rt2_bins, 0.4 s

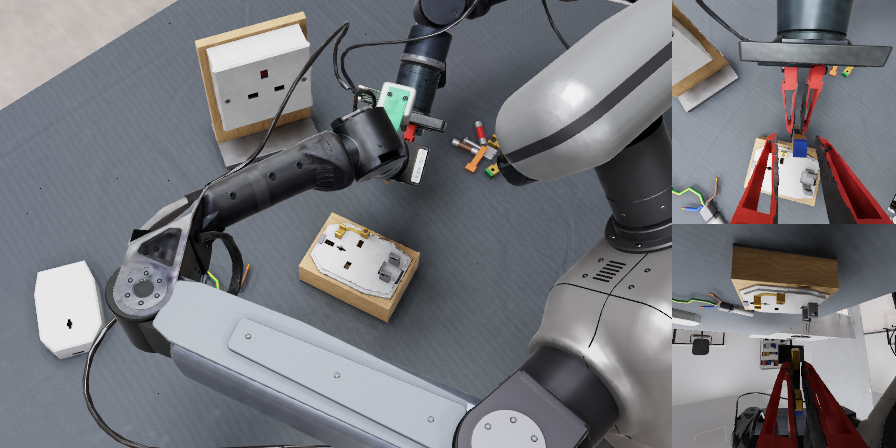R 384 -21 157, -40 73 -55, -88 -48 0, 6. L 379 -7 201, 26 -44 -86, -87 -50 0, 30. Camera -28 461 1132, 36 -33 -87, -68 -73 0

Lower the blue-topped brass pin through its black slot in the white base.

0 128 128 128 128 128 128 255 128 128 127 128 127 128 177
